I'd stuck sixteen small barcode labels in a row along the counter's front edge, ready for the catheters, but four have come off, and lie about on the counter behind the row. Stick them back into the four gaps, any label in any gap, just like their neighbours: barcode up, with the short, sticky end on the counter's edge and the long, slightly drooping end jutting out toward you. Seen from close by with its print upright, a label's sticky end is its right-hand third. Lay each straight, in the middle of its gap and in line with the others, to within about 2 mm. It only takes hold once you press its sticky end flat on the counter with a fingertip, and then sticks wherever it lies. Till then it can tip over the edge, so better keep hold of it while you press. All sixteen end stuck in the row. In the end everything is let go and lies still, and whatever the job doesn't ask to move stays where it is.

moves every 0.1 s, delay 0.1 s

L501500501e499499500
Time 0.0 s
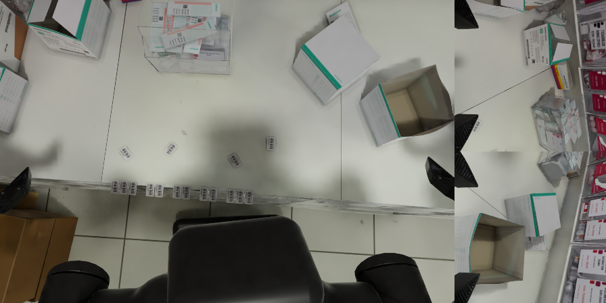C579 R606666288463558573589501545103e598677187 L391667281529557577593502464103e406677181

L503498504500502501500e495497502
L507496509500505503500e489494503
L511495514501508504500e484491505
L515494517501510505500e480488507
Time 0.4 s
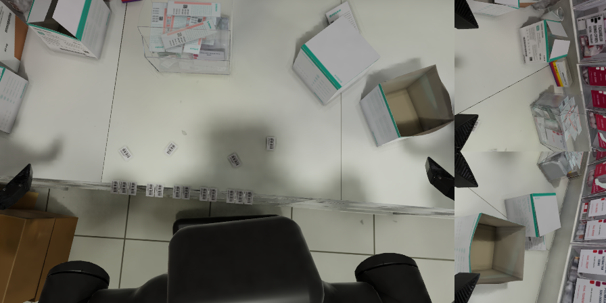C579 R606666288463558573589501545103e598677187 L393665284531557576591504459103e404676181

L520493519500511506500e475484510
L526492521500514506500e471479512
L531492522500516506500e469475515
L535494522499516507500e468471518
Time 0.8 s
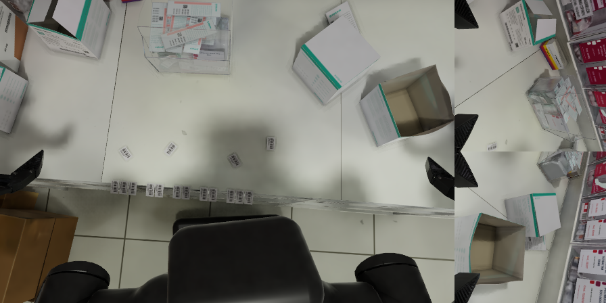C579 R606666288463558573589501545103e598677187 L402662292540559571582511444103e394669185

L542495521499517507500e467467521
L547497518499518506500e468464523
L550501513497518505500e471460526
L553504509496518504500e472456530
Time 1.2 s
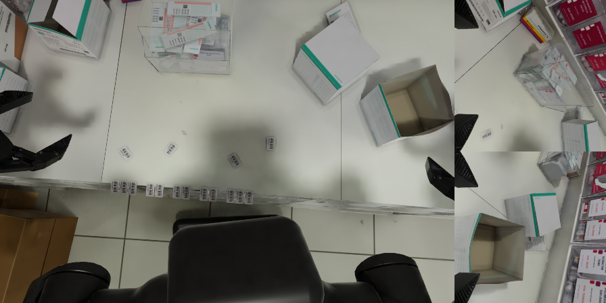C579 R606666288463558573589501545103e598677187 L419660301551562559566516426103e381656193

L555507505495518504500e476453533
L556512499493516504500e480451536
L555515493491514503500e485449539
L552517489490513503500e491448540
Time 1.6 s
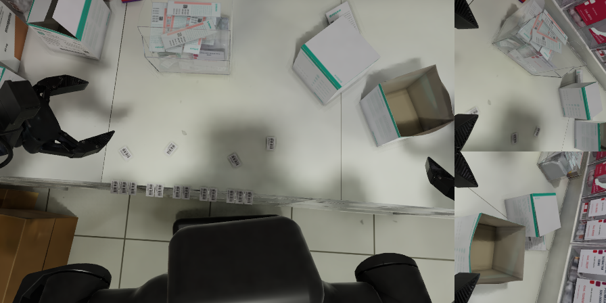C579 R606666288463558573589501545103e598677187 L442662303561568541546512412103e372638206

L549521486488510503500e496447542
L544524483487507503500e503447543
L539528481486504505500e509449544
L533529481486502506500e515450544
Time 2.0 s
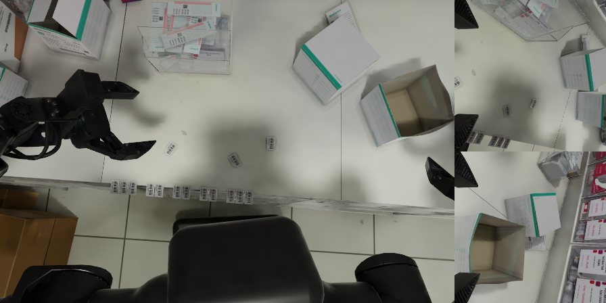C579 R606666288463558573589501545103e598677187 L463670299564574522536497407103e371617222

L525529484486499508500e520451543
L519531486487496509500e525455541
L512534485487495511500e530459539
L505535486488493513500e533463537
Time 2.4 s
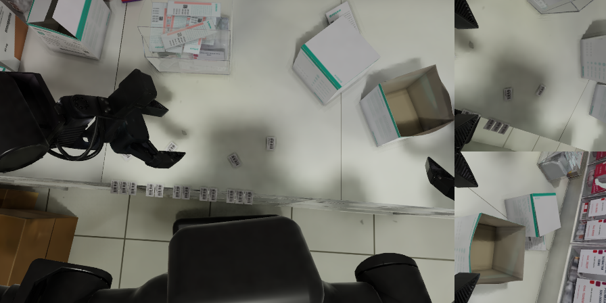C579 R606666288463558573589501545103e598677187 L474681293557582509540482410103e378599239

L500535490490491514500e536467535
L494535491491490515500e538471532
L488533493493490517500e539475529
L484531495494491517500e539479526
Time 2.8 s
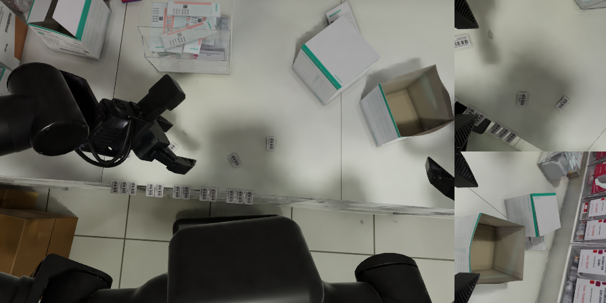C579 R606666288463558573589501545103e598677187 L474693289543590504554477419103e390587251

L481528497495491516500e538483523
L479525498497491516500e536486519
L479520499498492516500e533489516
L480517499499493514500e530491513
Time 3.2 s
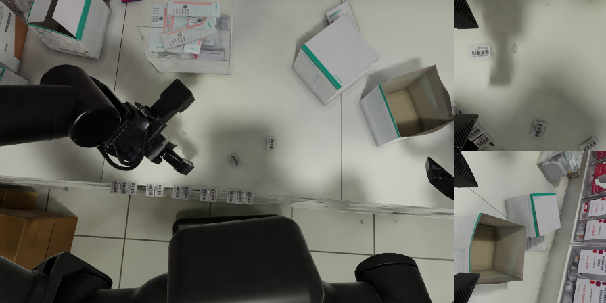C579 R606666288463558573589501545103e598677187 L466704287518598501571487431103e405579262

L482513500500495512500e525493510
L483510499500496510500e520495508
L488507501500497507500e515497505
L493504501500498504500e509499504
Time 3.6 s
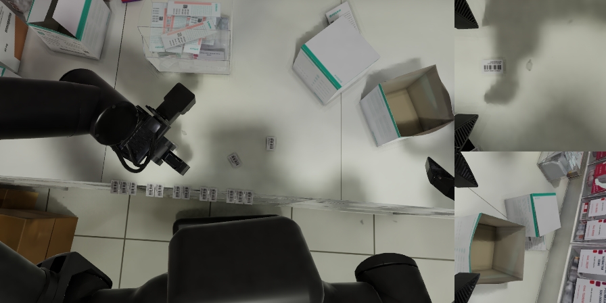C579 R606666288463558573589501545103e598677187 L460709287503600501577498437103e414577266

L497502501e504500502
hold
hold
hold
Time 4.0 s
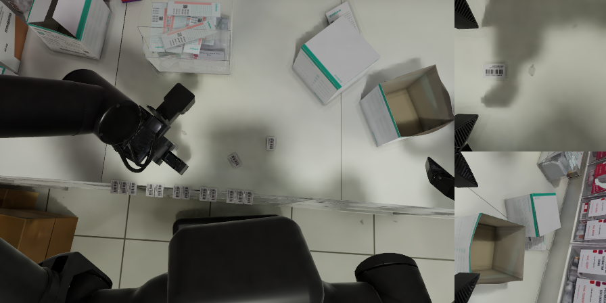C579 R606666288463558573589501545103e598677187 L459709287501600501578500437103e416576267

hold
R500500500500500500460 L500501500500500500460
R500500500500500500460 L500502501500500500460
R500500500500500500460 L500503501500500500460
R500500500500500500460e503494492 L501503501500500500460
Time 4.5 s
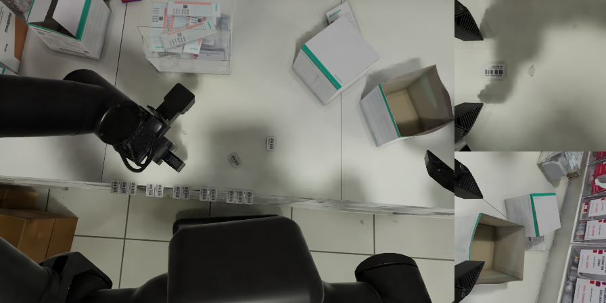C579 R606666288463558573589501545074e598677187 L459710287501600501578500438073e416577267

R500500500500500500460e503492491 L501502501500500500468
R503501498499501499460 L501502502500500500478
R500500500500500500464 L501502502500500500490
R499500501500499500477 L501502501
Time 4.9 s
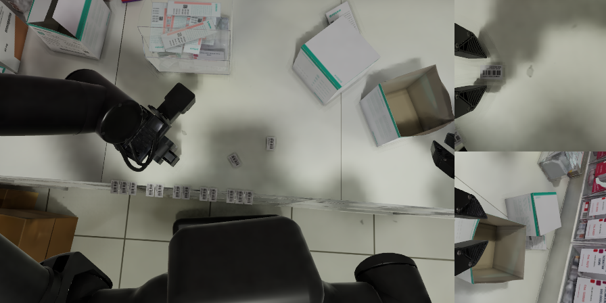C579 R606666288463558573590501544023e599676185 L459711288500600501578500438036e417577268

R499500501500500500490 L502502501
L501501501
Re502494493 L501501501
Re502494493 L501501500
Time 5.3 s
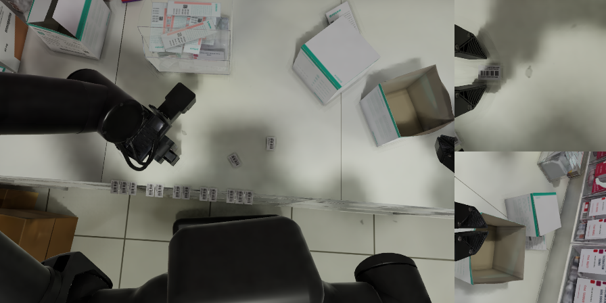C579 R606666288463558573590501545004e599675185 L459711288500600501578500438035e417578268

R502500499 L501502500
L501502500
L501502500
R500500500 L500500500
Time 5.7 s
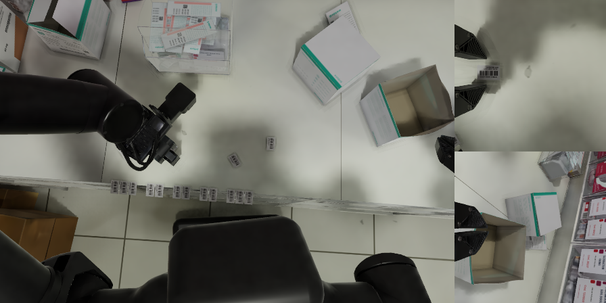C579 R606666288463558573590501545003e600674184 L459712288500600501578500438035e417578268

R500500500
L500499500
L500498500
hold
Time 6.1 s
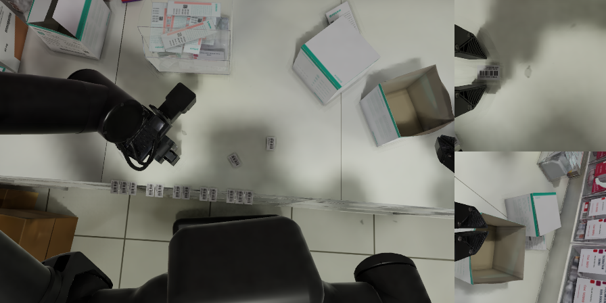C579 R606666288463558573590501544003e600674183 L459712288500600501578500438035e417578268

hold
hold
hold
L500499500500500500480
L500500500500500500480
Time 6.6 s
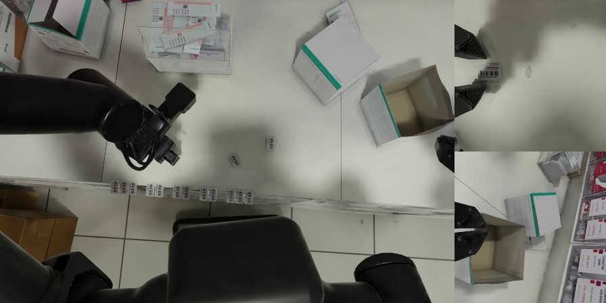C579 R606666288463558573590501544003e600674183 L459711288500600501578500438032e417578268

L501500500500500500486
L501500500500500500495
hold
hold
